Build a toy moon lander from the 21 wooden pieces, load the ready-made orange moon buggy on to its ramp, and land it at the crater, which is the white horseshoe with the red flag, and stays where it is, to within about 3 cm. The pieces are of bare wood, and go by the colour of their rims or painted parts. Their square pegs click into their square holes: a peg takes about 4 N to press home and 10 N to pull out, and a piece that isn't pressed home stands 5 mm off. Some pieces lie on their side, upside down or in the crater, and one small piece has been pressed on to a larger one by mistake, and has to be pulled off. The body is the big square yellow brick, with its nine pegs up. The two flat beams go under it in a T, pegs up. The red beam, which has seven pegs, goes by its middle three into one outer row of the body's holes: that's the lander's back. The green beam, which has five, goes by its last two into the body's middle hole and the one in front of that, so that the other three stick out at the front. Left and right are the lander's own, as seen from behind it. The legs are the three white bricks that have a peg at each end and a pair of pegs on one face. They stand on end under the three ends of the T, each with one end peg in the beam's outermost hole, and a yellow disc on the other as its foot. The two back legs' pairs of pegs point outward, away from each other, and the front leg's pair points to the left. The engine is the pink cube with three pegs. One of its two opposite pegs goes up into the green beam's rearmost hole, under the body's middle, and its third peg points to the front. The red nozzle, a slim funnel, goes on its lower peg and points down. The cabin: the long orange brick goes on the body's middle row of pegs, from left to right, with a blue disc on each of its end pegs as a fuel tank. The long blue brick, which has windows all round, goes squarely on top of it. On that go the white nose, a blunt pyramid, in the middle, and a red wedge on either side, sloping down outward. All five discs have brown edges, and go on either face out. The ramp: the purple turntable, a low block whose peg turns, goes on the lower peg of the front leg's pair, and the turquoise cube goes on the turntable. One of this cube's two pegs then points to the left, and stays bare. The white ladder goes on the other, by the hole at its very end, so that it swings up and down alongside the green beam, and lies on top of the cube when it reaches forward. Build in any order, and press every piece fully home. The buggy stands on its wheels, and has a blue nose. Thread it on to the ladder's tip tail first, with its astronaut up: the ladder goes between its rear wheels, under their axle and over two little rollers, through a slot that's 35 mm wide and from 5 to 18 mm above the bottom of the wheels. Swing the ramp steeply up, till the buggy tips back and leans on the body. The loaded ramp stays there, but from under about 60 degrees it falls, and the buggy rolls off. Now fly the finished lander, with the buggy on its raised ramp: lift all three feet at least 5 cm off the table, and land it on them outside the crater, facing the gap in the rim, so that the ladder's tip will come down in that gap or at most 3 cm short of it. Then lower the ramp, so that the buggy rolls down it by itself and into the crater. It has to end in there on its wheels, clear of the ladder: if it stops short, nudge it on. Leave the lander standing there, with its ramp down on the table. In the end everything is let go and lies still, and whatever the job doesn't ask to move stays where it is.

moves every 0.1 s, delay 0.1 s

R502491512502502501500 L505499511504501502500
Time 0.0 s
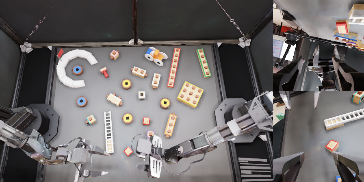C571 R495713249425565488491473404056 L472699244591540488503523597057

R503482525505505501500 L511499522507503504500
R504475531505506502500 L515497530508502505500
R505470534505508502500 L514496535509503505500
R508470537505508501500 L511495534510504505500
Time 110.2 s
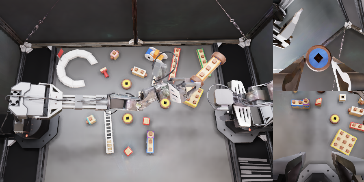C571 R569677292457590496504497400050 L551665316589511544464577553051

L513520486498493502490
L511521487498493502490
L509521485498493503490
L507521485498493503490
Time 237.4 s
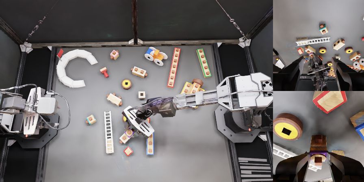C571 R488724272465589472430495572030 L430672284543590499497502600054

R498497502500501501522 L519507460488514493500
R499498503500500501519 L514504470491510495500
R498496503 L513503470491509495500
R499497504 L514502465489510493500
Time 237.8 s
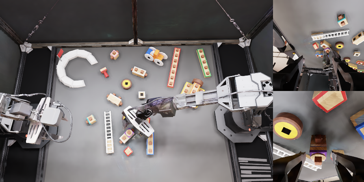C571 R488724272465589472431495572051 L435674274549586484510512599055

R499498503 L511503471491509495500
R502489508501501500500 L512500469490508493500
R506484511 L514499465488508492500
R505484511 L511500471490506494500
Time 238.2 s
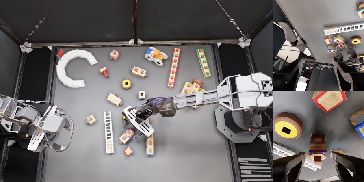C571 R488723272465589472430495571051 L441673262554578468522523595055

R509480510502498501500 L511499470489505494500
R513476509503495502500 L513497466486505491500
R510479506502496502500 L509498473489504493500
R511480503504492503500 L512497476489501493500
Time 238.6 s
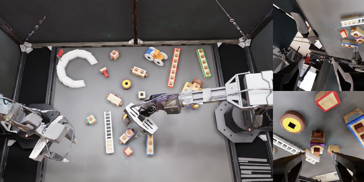C571 R491717273465589472428493569051 L445672253558568456530532590055

R515480500506487504500 L515496473487500492500
R518476499508484505500 L518497473485497491500
R518476500509484506500 L519499476484494491500
R520479499509483506500 L520506486486490493500
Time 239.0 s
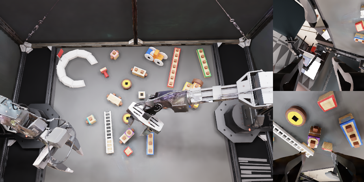C571 R496709274465589473418485556051 L451671244566553446533544584055

R520479497509482506500 L520510494488486494500
R521480497509482505500 L518520506493482498500
R522481497509482505500 L515524512496481500500
R522482498509481505500 L509530519500481502500
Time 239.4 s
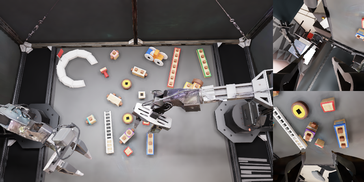C571 R504702273464589474410474535051 L458675243578541453522552582055

R522483498509481505500 L505533523503481503500
R521485500509483505500 L501534527505482505500
R522487500509483504500 L497537529506482508500
R516491499507488503500 L496527521505487506500
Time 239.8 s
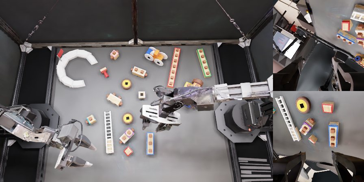C571 R511695273463589475407465511051 L460685252585545473500550586055

R515492501507489503500 L492526521506489506500
R518492500508486503500 L489528523508489507500
R515493501506489503500 L490524520507491506500
R515494502507488502500 L488524521508492506500
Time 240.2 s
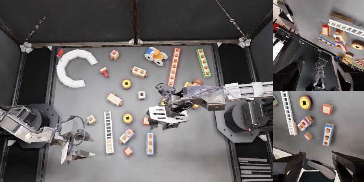C571 R517692274463590476408461496051 L458693259584552488484545588055

R518494501508487502500 L486526525510491507500
R515494501507489503500 L487522520509493506500
R516494501507488503500 L484522522510493507500
R517494502508486503500 L481523525511492509500
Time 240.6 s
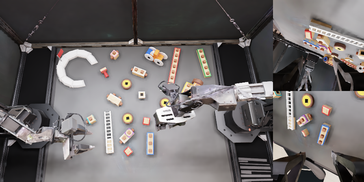C571 R523688275462590478412457478051 L454702267580560504470535589055

R514495502506489502500 L484519521509493507500
R515495502507488502500 L482519522510493508500
R519496504508486502500 L478521526511493509500
R515497502506489501500 L481517520510495508500
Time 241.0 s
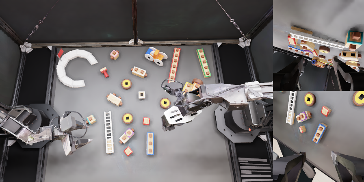C571 R529685276461590479419456462051 L448708275573566519458522588055

R516498503507489501500 L479517522510494508500
R519496504509486502500 L476517526512494510500
R515498503507489502500 L481513521510496508500
R516498504507488502500 L490516520507497506500
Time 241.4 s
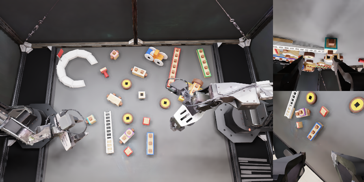C571 R535683277461590481427457446051 L441713282563570532449507586055

R519498505509486502500 L497520519506497505500
R524497506511483502500 L499515515504498503500
R524496507511483502500 L499507509
R524498508512483502500 L498503504
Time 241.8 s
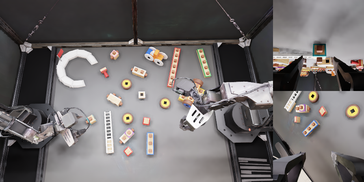C571 R542680280460590483441461430051 L440718287558572538446500584055

R524499508511483502500 L499501503
R524500508511483501500 L498501502
R524501509512483501500 L498501502
R524501509512483501500 L498502503
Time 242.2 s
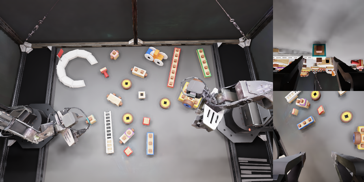C571 R551678283459590487459469414051 L440718287559572538446499584055

R523501509512483501500 L499501502
R523502511512484500500 L499501502
R521503510511485500500 L498501503
R513504507508490499500 L498501502
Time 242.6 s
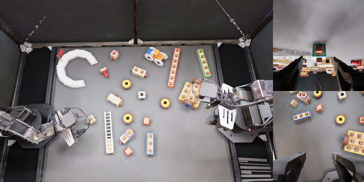C571 R560677287457590491480480404051 L440718287559572538446499584055

R511505506507491498500 L497502503
R510504506507491498500 L498501502
R510504506506492499500 L498501502
R509505505505494498500 L498502502
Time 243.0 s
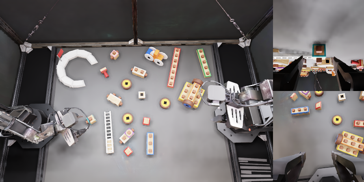C571 R564676289457590493490488401051 L440718287559572538446499584055

R506504505505495498500 L498501502
R505505504505495498500 L498501502
R506505504505494498500 L498501503
R506505504504494498500 L498501502
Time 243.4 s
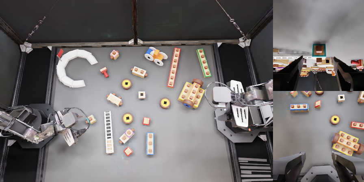C571 R567676291456590495497493400051 L440718287559572538446499584055

R503505503503496498500 L498501502
R500504503502499498500 L498501502
R499504503501500497500 L498501502
R498505502501500497500 L499501502
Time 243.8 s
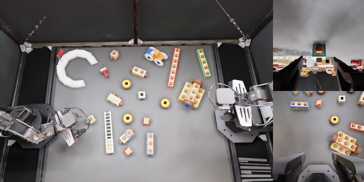C571 R569676292456590496503497400051 L440718287559572538446499584055

R498504502 L498501502
R497504502 L498501502
R497505501 L498501503
R497504502 L499501502
R497504502 L498501502
R497504501 L498501502
R497504501 L498501503
R497505501 L498501502
R497504502 L499501502
R497505502 L498501502
R497504502 L498501502
R497504502 L502505504
R497505502 L505510506
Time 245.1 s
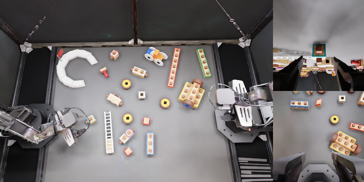C571 R570676292456590496504497400051 L440719287559572538446499584055

R497505502 L509511507
R497505502 L509510506500500500500
R497503501 L508507504
R498503501 L506503502
